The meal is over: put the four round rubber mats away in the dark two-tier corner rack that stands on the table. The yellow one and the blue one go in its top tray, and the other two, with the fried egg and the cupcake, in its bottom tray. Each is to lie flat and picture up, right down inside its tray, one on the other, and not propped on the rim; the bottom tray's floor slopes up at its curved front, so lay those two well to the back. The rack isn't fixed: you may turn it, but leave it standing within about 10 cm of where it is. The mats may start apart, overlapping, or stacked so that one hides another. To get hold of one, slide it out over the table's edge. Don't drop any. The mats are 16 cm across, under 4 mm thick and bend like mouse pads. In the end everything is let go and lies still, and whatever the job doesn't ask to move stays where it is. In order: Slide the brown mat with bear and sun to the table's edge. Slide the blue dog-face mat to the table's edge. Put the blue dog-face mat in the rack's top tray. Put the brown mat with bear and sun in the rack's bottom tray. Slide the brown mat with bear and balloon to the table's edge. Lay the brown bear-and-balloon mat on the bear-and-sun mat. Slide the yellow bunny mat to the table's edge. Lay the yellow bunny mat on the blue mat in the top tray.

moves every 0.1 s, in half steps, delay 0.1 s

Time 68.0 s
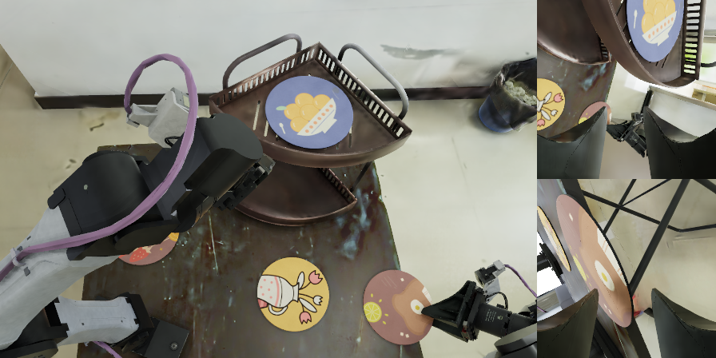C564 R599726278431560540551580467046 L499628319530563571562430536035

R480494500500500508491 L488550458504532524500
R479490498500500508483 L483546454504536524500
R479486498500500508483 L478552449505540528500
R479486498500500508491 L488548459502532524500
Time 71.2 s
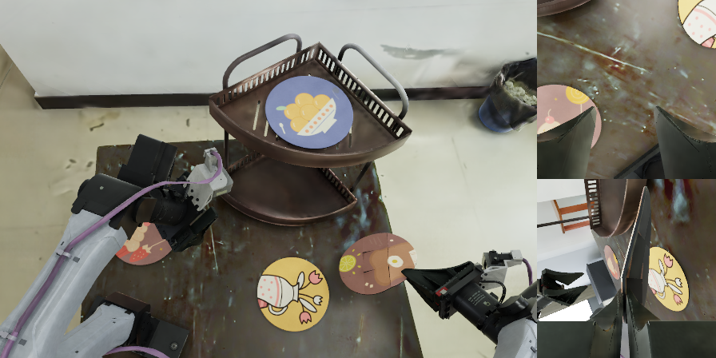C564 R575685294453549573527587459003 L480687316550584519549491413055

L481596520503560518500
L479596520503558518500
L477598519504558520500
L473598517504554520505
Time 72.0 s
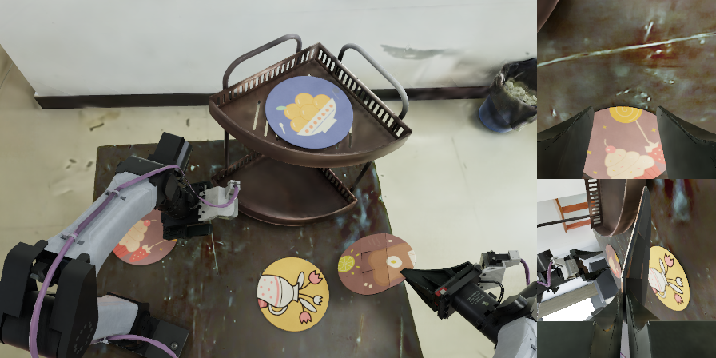C564 R575685294452549573527587459003 L477710323541591505503504400059

L491564483493510503500
L490558479489506504500
L492552479489504504500
L494544479490502502500
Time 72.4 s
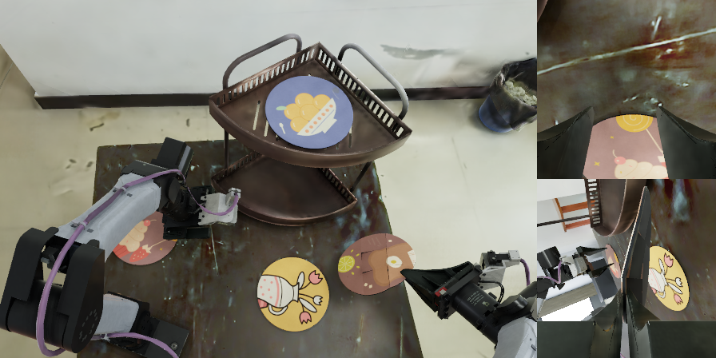C564 R575685294452549573527587459003 L476715324539592504499505400059

L494542477490502502500
L494542477488500502500
L496544476488500502500
L495546474488500500500
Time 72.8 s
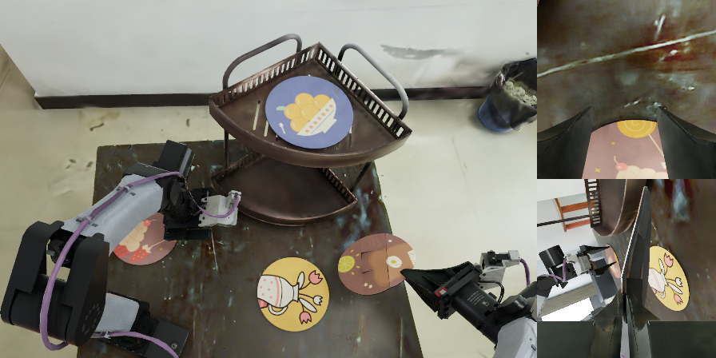C564 R575685294452549573527587459003 L476718324539592504498505400059

L495538472488500500500
L495532472488500500500
L496526476490500500500
L496526476490500500500
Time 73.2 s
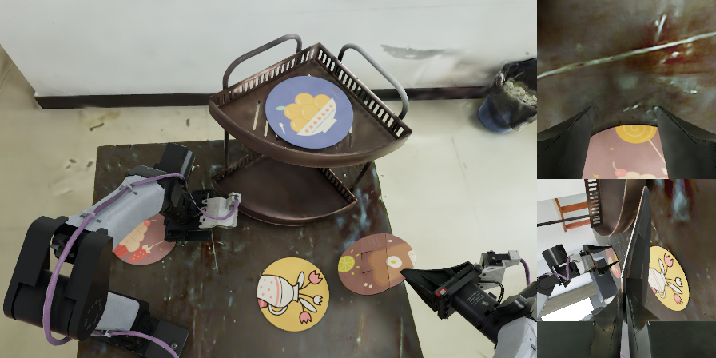C564 R575685294452549573527587459003 L476720324539592504498505400059

L496526476490500500500
L496526476490498500500
L498520480490500500500
L502510487
L502508491
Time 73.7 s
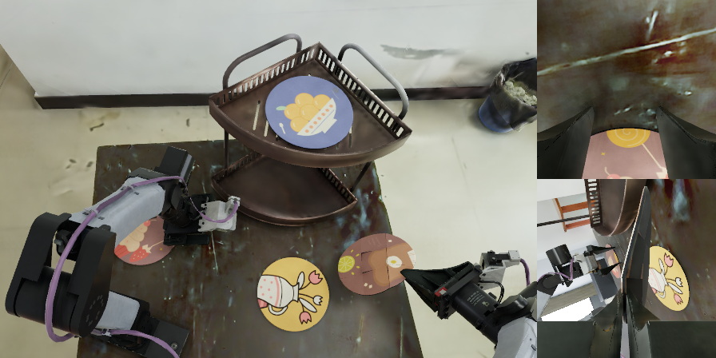C564 R575685294452549573527587459003 L475722322538592501498502400059

L502508491
R474488511506506501498 L500502492
R449476522513514502498 L500498492
R421460525516520509498 L501494494496498499500
R430458517510518521498 L502492498
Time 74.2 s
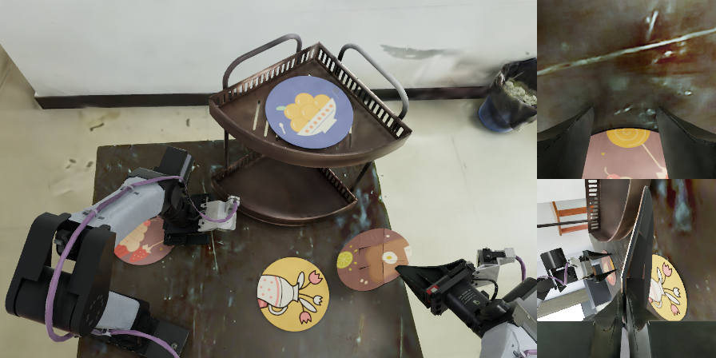C564 R570684297459545579535588468003 L475722321538592501498502400059

R428466516504522532498 L493492503500494498500
R425476522504524530498 L483492507500490498500
R417472526506528529498 L478492510500486500500
R446482518499528529498 L483492507500490500500
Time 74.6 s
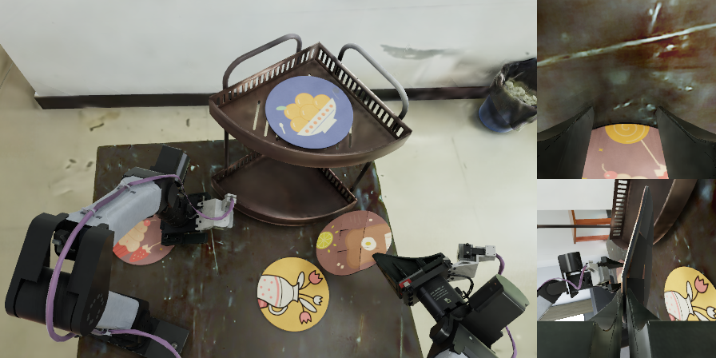C564 R559679300460535585530592476003 L473722322539592502502501400059

R456500527494534532498 L474492511500486500500
R456512539497540525499 L460492516502478500500
R448512546502544522498 L448492518502472500500
R480510536499542518498 L464494513502482502500
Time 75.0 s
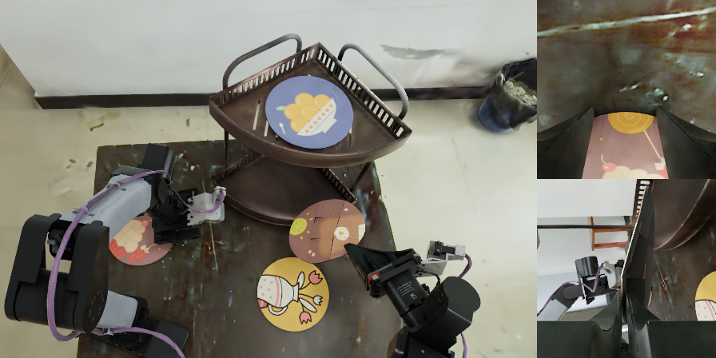C564 R543677305463526589520596480003 L467722325539592506514500401059

R493520540499546518498 L461494509500480502500
R487524549505550515499 L453494509500476502500
R472534554503550516498 L439494511500470502500
R496534543499548514498 L453494509500478502500
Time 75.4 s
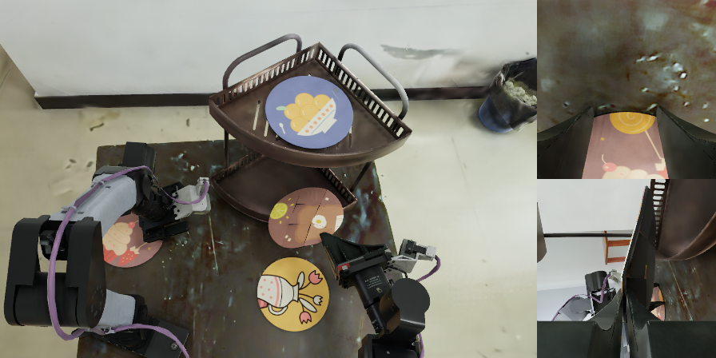C564 R533680311471521593512598482003 L459722327538592511527500404059

R507536546500552512498 L454494507500478502500
R500530553506552511498 L450494503500476502500
R488542555502550512498 L442494503500472502500
R509556557500548508498 L445494502501476504500
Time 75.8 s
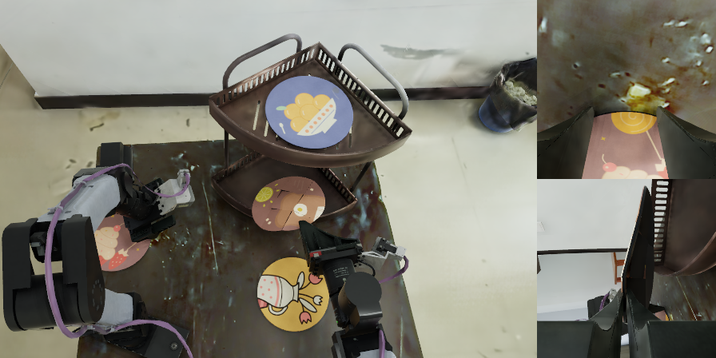C564 R527685318482519597506598482003 L451722329537592516538500408059

R527548566503542507498 L453494501501480504500
R532528561505534505498 L465494500501484504500
R524522563507526505498 L482472501498482498500
R519520568509524504498 L497450505493480493500
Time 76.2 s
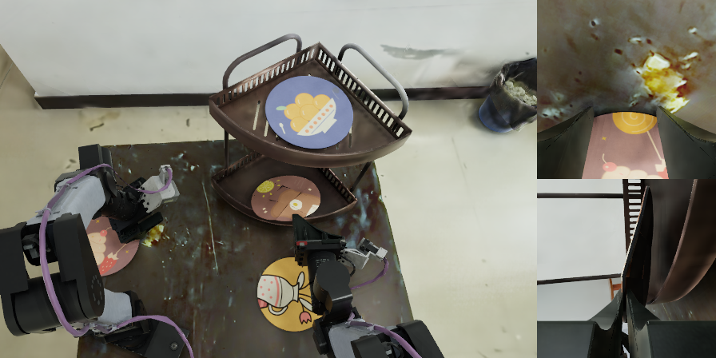C564 R527698327496521598502598479003 L444722328535592518549499413059

R515520560507520505498 L500442512494480491500
R516520554497518505498 L488446525500472488500
R516514554491518506498 L479456516499466482500
R516508550479516506498 L471466508494460477500
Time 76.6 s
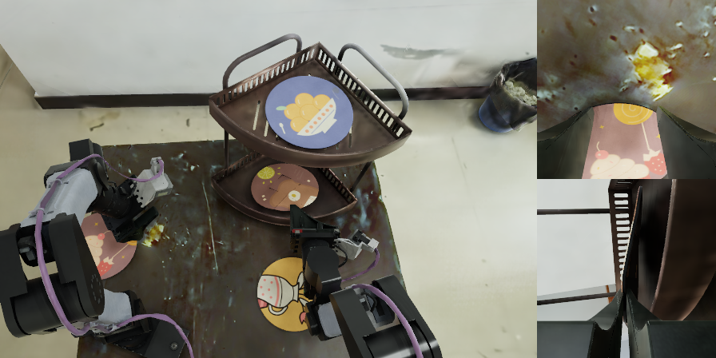C564 R527705334500525597502597475003 L443717327538591515557490419059

R518502543469516508498 L469474506491460475500
R521492537467516508498 L468480504491460473500
R521492535465514509498 L466480504491460473500
R517492535465514509498 L464480505491460473500
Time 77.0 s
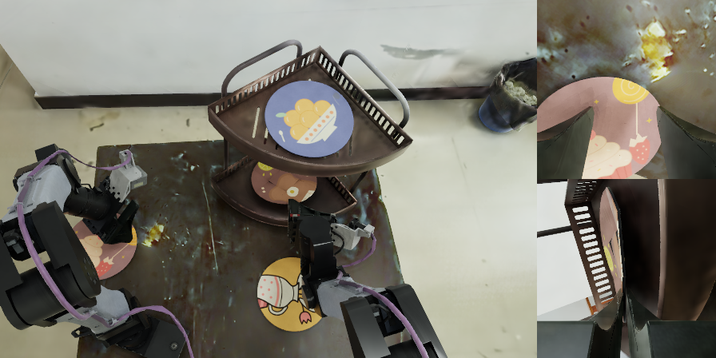C564 R527711339503549587499587451003 L435715325546587517572475435059

R515488538467512506498 L464480505491460473500
R514484530483510505498 L464482503491460475500
R513480524499510504498 L462482503491460475500
R513482516505510503516 L460482503489460476500
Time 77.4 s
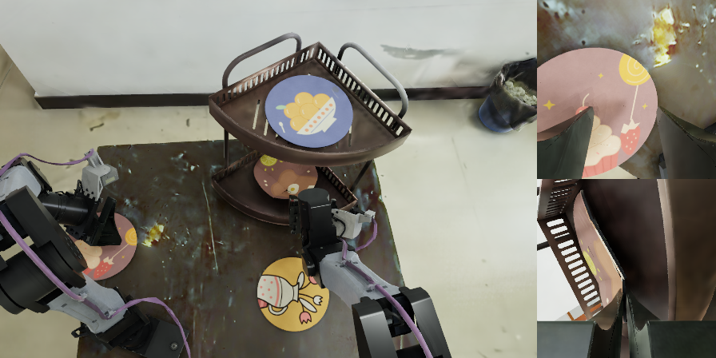C564 R528713342504566575497575434003 L428715322554582520579459455059

R513482514506510501516 L458482504489460476500
R512470500506506499516 L458484504489460476500
R510460480505504495506 L456484502489460476500
R507444462505500493508 L455486500487460476500
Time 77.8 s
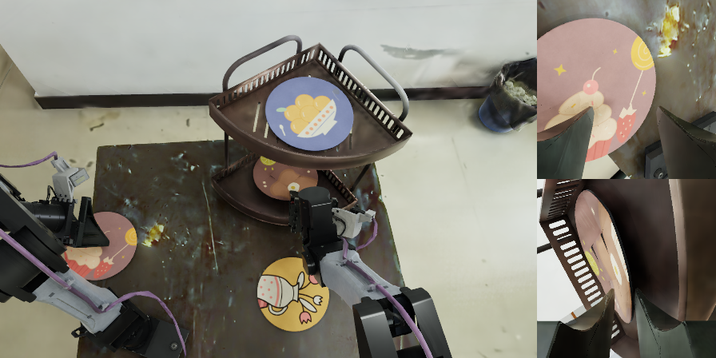C564 R528712342504566575495575434020 L420714320561575525579444477059

R508432454506498491505 L455486500488460478500
R505422450508492486506 L460486502488464480500
R503420449509488482500 L464486501490466481500
R504422448508484480500 L466488502491470483500
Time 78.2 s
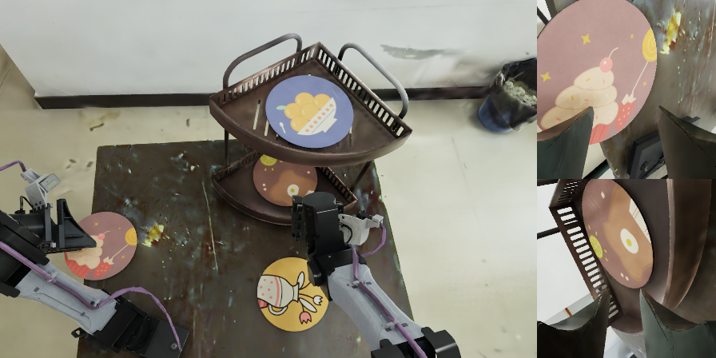C564 R528703334503567574500574433029 L413714317564569532574433497059

R506446466507490484500 L461488499488466482500
R507470482506496489500 L457488498486464478500
R504490491504500491500 L453488497483460477500
R505492495503500493500 L452488495483460477500
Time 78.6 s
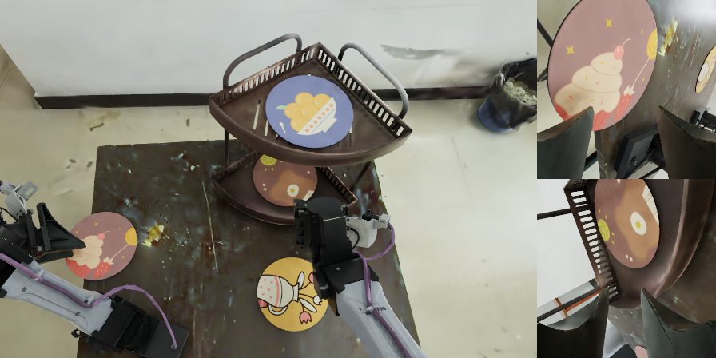C564 R528696330502566575508575434030 L407714315566564538565425515059

R507492497505502495500 L455500496486462478500
R509490496505502495500 L457512498486464480500
R507490497505504495500 L472526501489476486500
R506490501506504497500 L483530505495486493500
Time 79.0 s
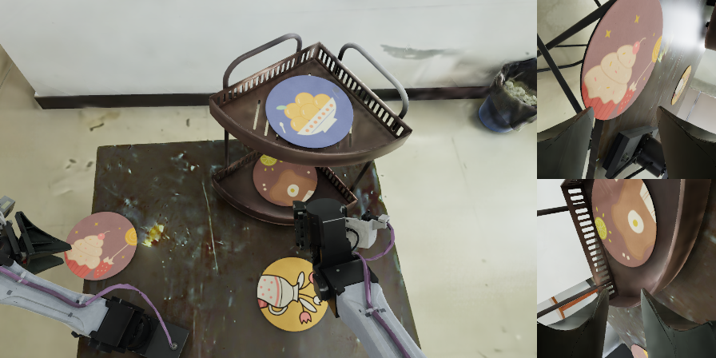C564 R528696329502566575509575434030 L400717312566560546551420532059

R507496503 L486530511498492498500
R507498503 L490526510498494498500
R504498501 L493522507497494496500
L495518505
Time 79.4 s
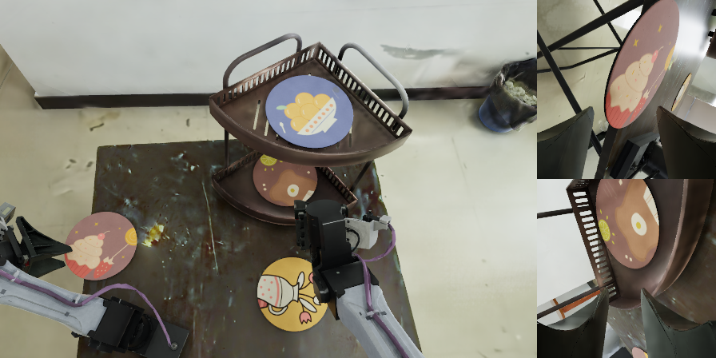C564 R528695329503565576510576435030 L398723312565560547549420535059

L497516505
L497514505
L497516505
L499514504
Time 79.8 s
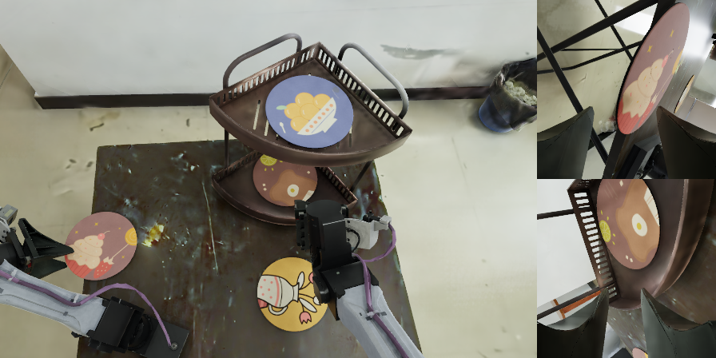C564 R528695329504564576510576436030 L398726312564560547549420535059

L499508504
L501502504
hold
hold
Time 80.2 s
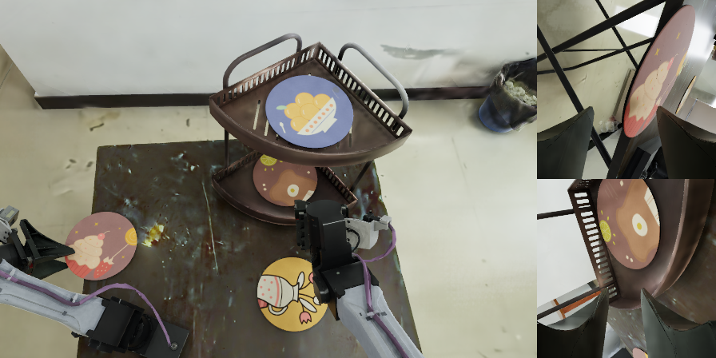C564 R528695329504564576510576436030 L398727312565560547548420535059

hold
hold
hold
hold
hold
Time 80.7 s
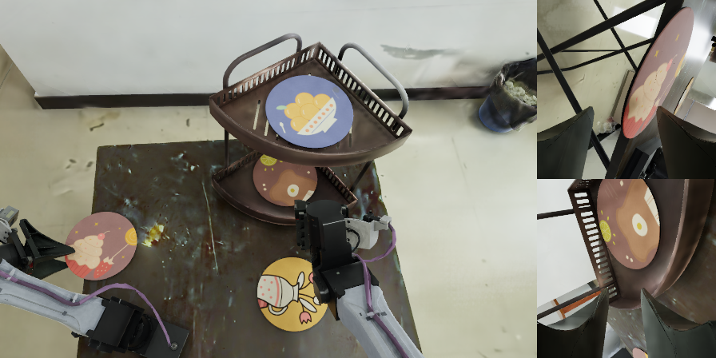C564 R528695329504564576510576436030 L398727312565559548547420536059

hold
hold
R494504491503484493500 L522500506
R489506484506470487500 L545500512
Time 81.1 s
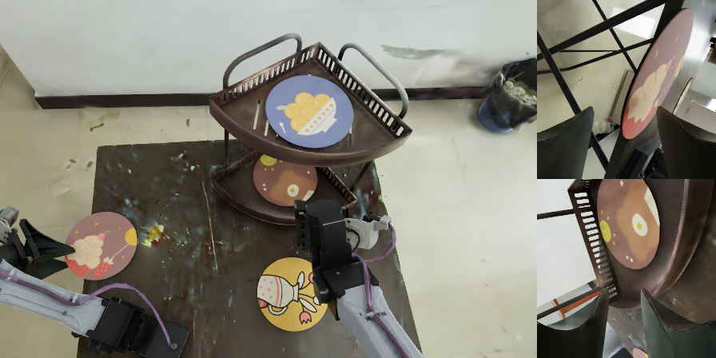C564 R528695329503564577510576436030 L398728312564559548547420537059

R483512475507458482500 L543494510500500498495
R483514473506452478500 L525484512500502502495
R480516469506448477500 L503482514503500507492
R478516470508444476500 L500482510503502507494
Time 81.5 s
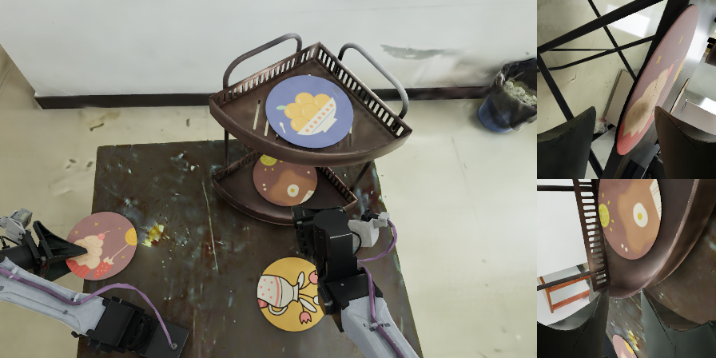C564 R527696326494560580527578444030 L404730313566558548544418538054

R478514470508444478506 L500480508503502507481
R476514468508444478506 L500476508503502507483
R473514466510442478500 L499470506503502507475
R473512466510442478500 L499466506503504507483
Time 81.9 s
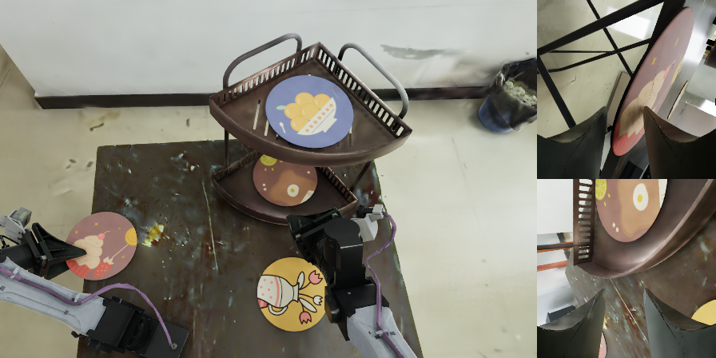C564 R524698321479557580550576459035 L404729313565558549544418538027

R475512466510442478500 L501462504501504506474
R476510468512442477500 L499464504501504508481
R476508468512442479500 L494470501502506512493
R476508468512442479500 L493474497500508512500
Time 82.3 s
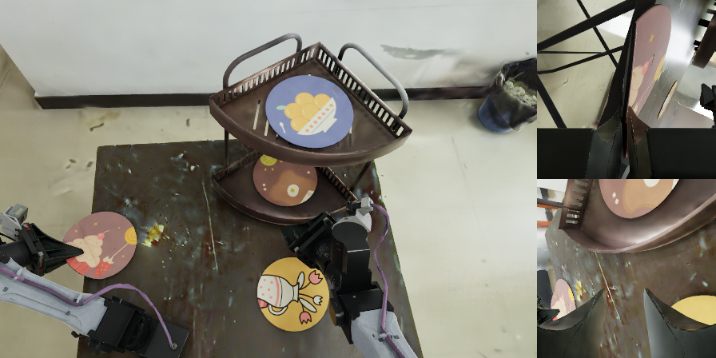C564 R521700316467556576565572475035 L405724314566556551541417538003

R476508468511446482505 L502446500505500503500
R478510468509450482505 L508422500510494498500
R481510473508458486500 L507416505514492497498
R483506477508460488500 L522424510511490502498
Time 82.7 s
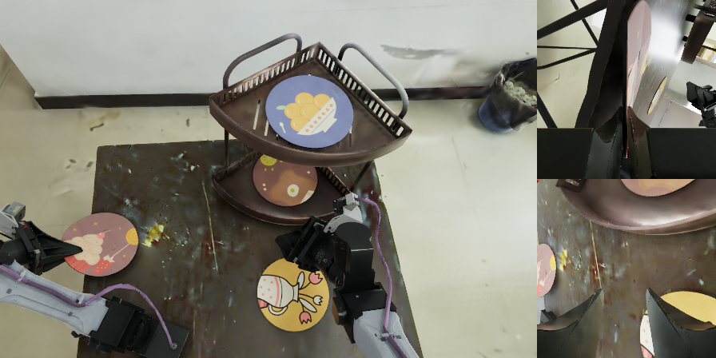C564 R518701311454556569576565498040 L407715314567552552536415539003

R485508476508462488500 L541432515503490504498
R485508476508462488500 L560428515496488501498
R487504484504470491500 L543446514496492501498
R489504484504470491500 L548450515494492499498
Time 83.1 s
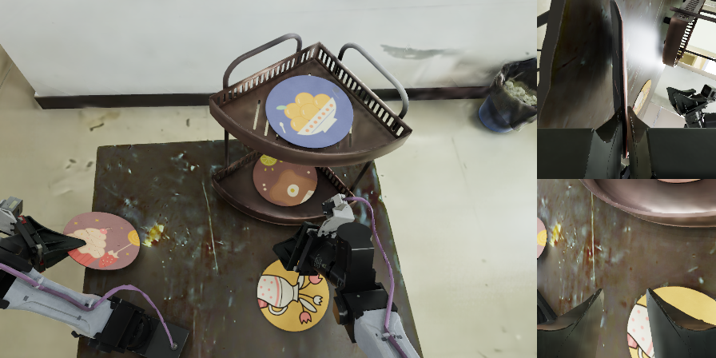C564 R517703308448557563579560512040 L412707315564552556534415540003

R488500488506468491500 L558450514491490496498
R486498488508466490500 L570438515489490496498
R487492496507472495500 L551450513491490498498
R486490501509470494505 L552452515491488496498
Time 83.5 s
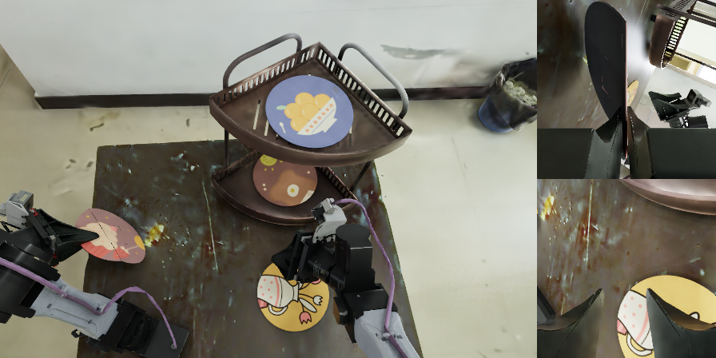C564 R516705304443560557580555523040 L421700316563554556531417545003

R486490499509468494505 L559450513489488494498
R485494495509466492500 L572440515489488494498
R486492499507472495500 L553452512491490496498
R484490501509470494500 L555452512491488494498
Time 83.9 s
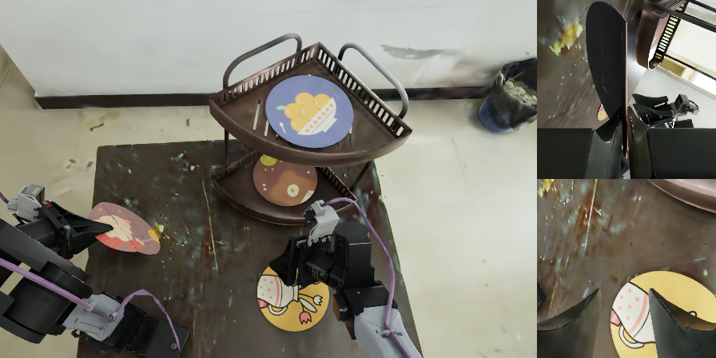C564 R515706301439561551579550535045 L429693317561556556529419551003

R483492497509468494500 L563452512488486492498
R483492495511464492500 L574442513486486492498
R484492499507470495500 L555452510488486490498
R481492495511464492500 L534470506490488490498
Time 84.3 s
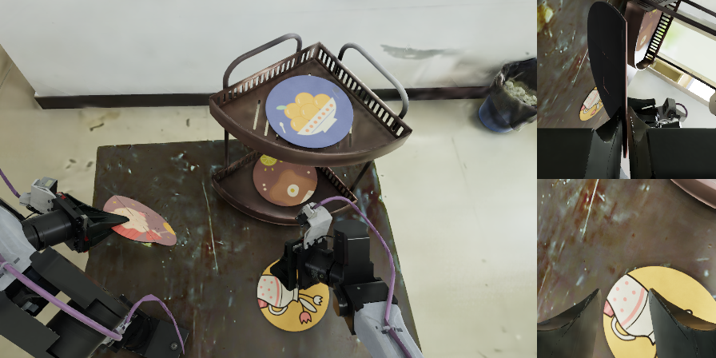C564 R515707299437563545577545546045 L438686319559559556526421556003

R475494488512456490500 L516488501494492491498
R472496483514448487500 L512494500497498494498
R473496485516444487500 L510494498
R475496486518442486505 L510494498
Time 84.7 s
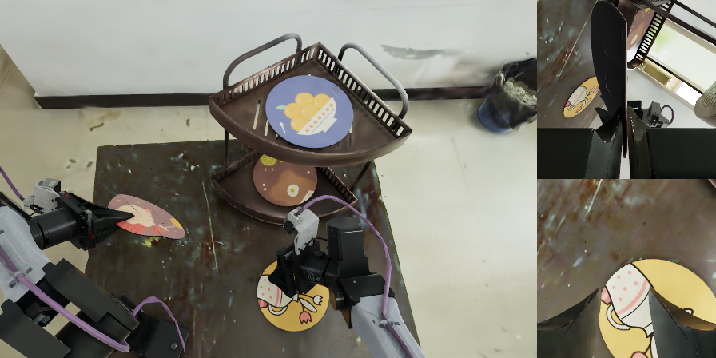C564 R514709295435568534570537561045 L440685319559559556520423561003

R475496488518442486505 L508494499
R473496489520442486500 L508496499
R473496489520444488500 L506496499
R475498488518444488500 L504498499
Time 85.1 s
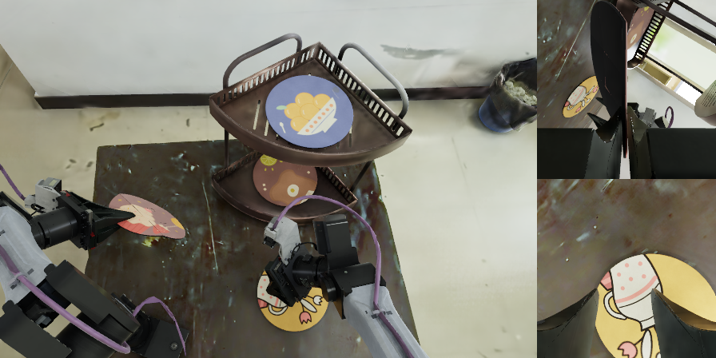C564 R512710290435573519554527580049 L441684319559558556520423560003

R477500488516446487500
R478502490517446485505
R480504490517448485505
R482504491517448485500
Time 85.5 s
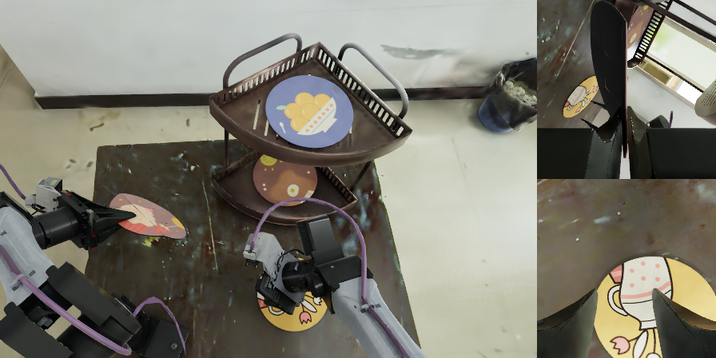C564 R510711284437578506532518593052 L441684319559558556520422560003

R482506491515448483500
R482506491515448483500
R482506491515448483500
R484508489515450483500
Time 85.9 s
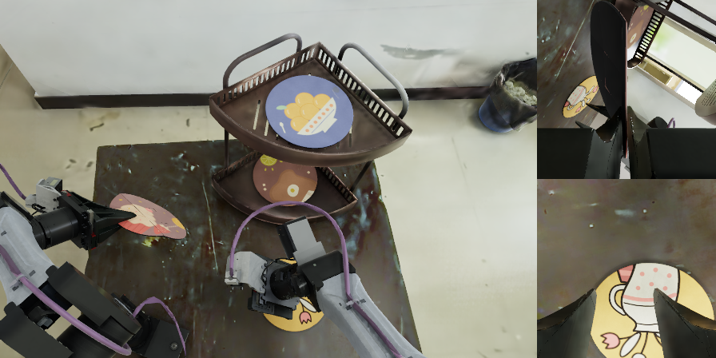C564 R509713280446584495504509600054 L441684319559558556520422560003

R482508489515450483500
R484508489515450481505
R484508489513450481505
R484510489513452481500
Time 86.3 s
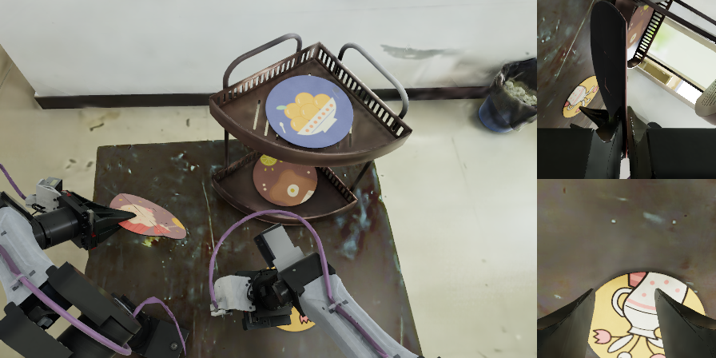C564 R507715276458590488478503598058 L441684319559558556520422560003

R484512489511454482500
R487522496508466488500
R491530504505480493500
R494534503501490496500
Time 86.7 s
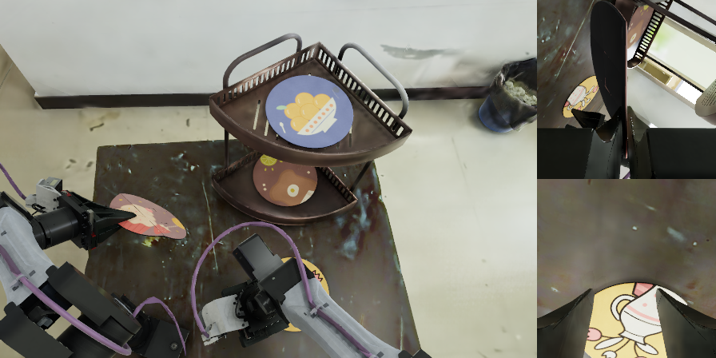C564 R506718274466593486461500592058 L441684319559558556520422560003

R497536496497492494500
R502536487493494493500
R502530487493496495500
R502528487493498497500
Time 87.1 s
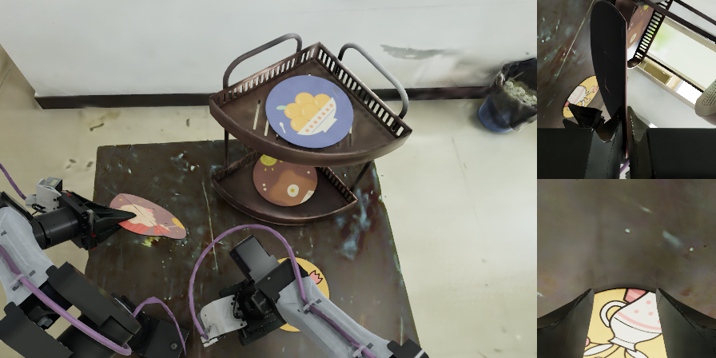C564 R506721275468594487458498591058 L441684319559558556520422560003

R502528487493498497500
R502530487491498498500
R502532487491498496500
R502526487491498496500
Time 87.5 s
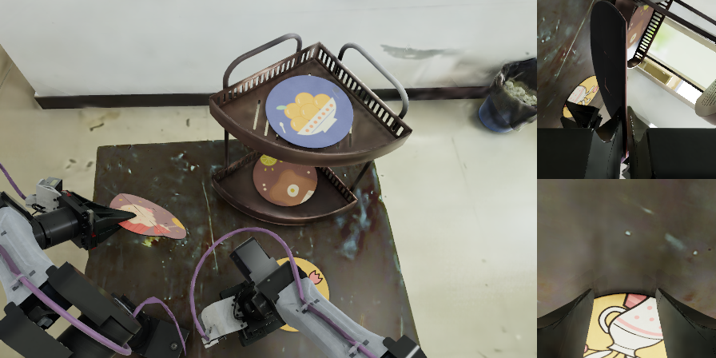C564 R506723275468594488458497591058 L441684319559558556520422560003

R502520487491498498500
R500514488493498497500
R500514488493498497500
R500514488491500498500
R500514488491500498500
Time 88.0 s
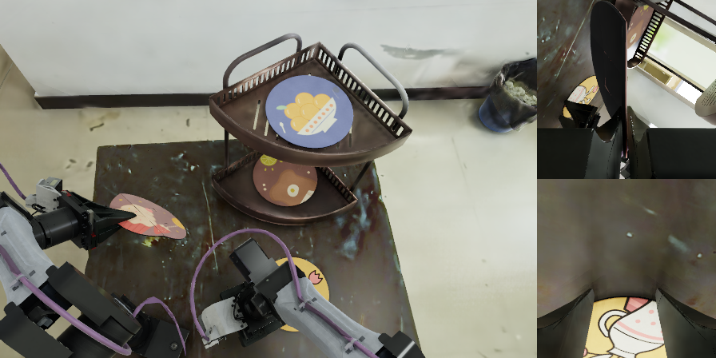C564 R506725275469594487457498590058 L441684319559558556520422560003

R498510490494500499500
R498508490
R498508490494500499500
R500500492
R501492494
R509492504494506501500
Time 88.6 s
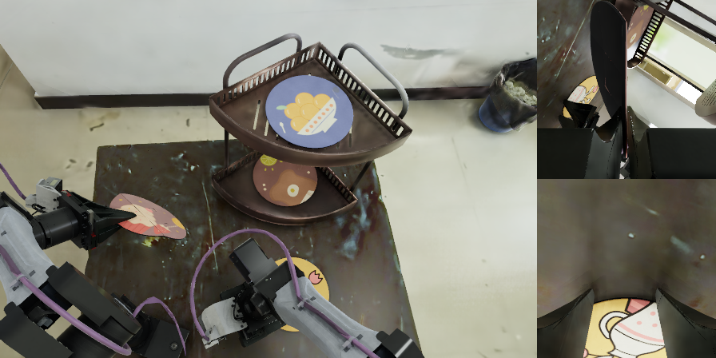C564 R506725275469594487457499590058 L441684319559558556520422560003

R517492517496512501500
R533492533498522502500
R547492546498530502500
R551492545498532502500 L527488501504496501498
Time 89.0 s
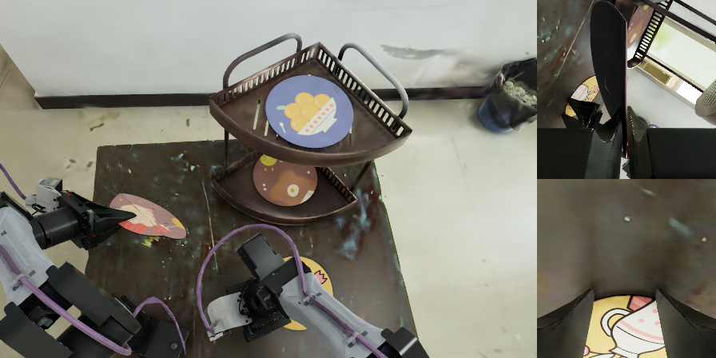C564 R510725277468594488464500593058 L441684319559558556520422560003

R548492540498530502500 L556478504510494500498
R545492536498528502500 L576464504511490496498
R531492525498520502500 L556468506504488487498
R535492524498520502500 L558470505497484482498
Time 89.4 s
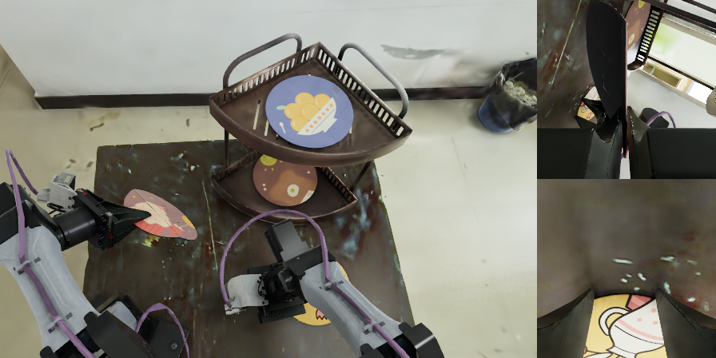C564 R519725284466594493480500598058 L451680319555555562526418550003

R542492527498522502500 L565474508499484482498
R553492533500528500500 L578470506499482482498
R535492522500520500500 L551480503488480480498
R539492521500520500500 L549492509484472479498
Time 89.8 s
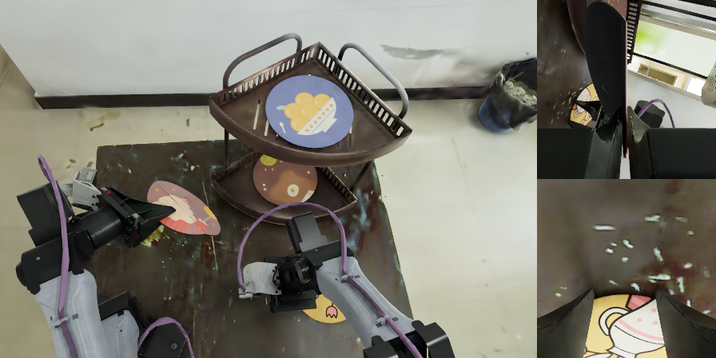C564 R525725287465594497490500600058 L462675320557548567526412540003

R547492524500524500500 L553504521489470486498
R560492527500528500500 L561502521493468487498
R561492523500528500500 L553510533496458489498
R561492521500528500500 L546526548498448490498
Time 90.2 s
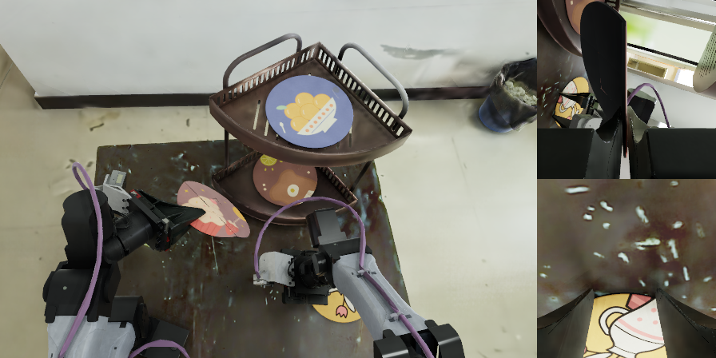C564 R532725290465594501503500600058 L477673319561541568521409535003

R563494519500528500500 L539530556503442493498
R562494517500528500500 L531532565507436497498
R561492513500528500500 L526534572512436500498
R561492513500528500500 L526542572513436504498
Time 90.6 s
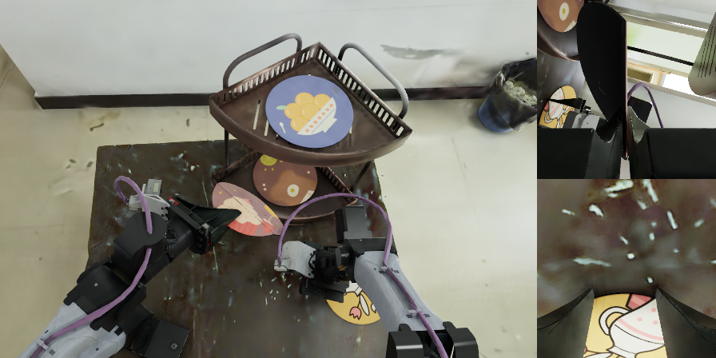C564 R542725293466594506518500598058 L492675321558533575513406531003

R545494510500520500500 L501536559509446506498
R546494506500520498500 L502534553511450506498
R552494504500522500500 L518526552519454503498
R562494505500528500500 L539530548519456505498
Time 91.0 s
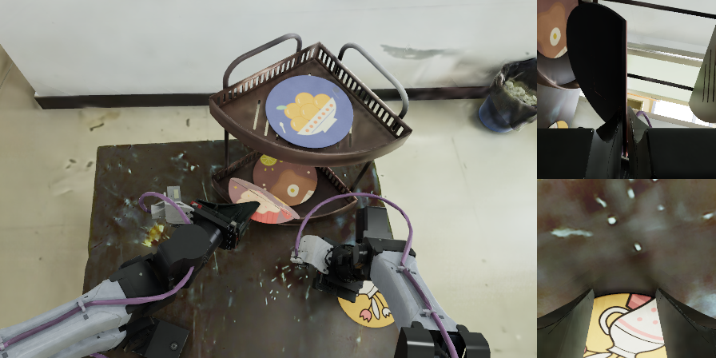C564 R550725294466594510530500595058 L500679326545525586506403525003

R547494503500522498500 L515542536510462510498
R547494501500522498500 L505544546508464511498
R557494497500526500500 L507528560513468502498
R555494498498524500500 L510538553507474507498
